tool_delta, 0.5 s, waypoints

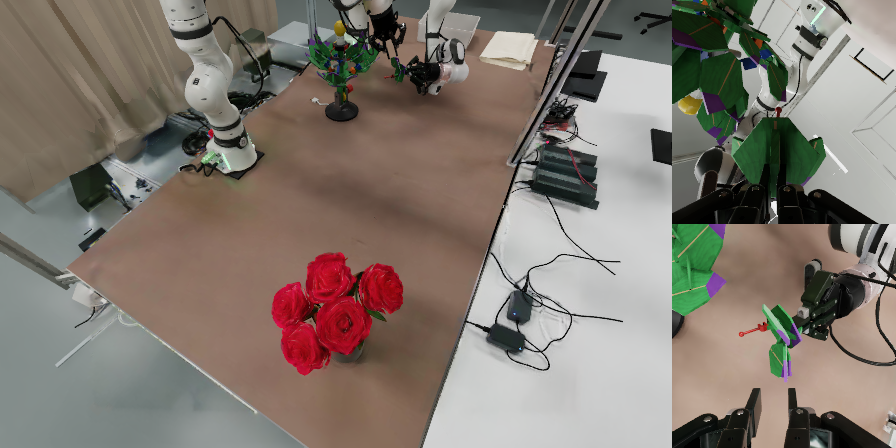R 190 537 1178, 36 92 18, 93 -36 -5, 27. L 261 643 1253, -85 -28 -44, 22 57 -79, 7. Camera 866, -2 80 60, 100 3 0

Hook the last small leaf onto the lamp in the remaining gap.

R503502501500500499501 L505505504499499496493
